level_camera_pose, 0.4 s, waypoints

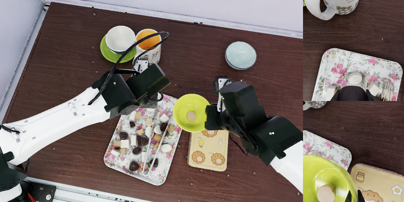R 170 619 162, -24 87 44, 97 23 7, 7. L -20 641 223, 18 91 37, 98 -15 -11, 32. Camera 753, 0 95 30, 100 0 0
R543655290476587544597523507007 L495660306518591537598485489032

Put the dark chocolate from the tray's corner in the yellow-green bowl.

R543655290476587543597523507000 L511634289543587524589463474021
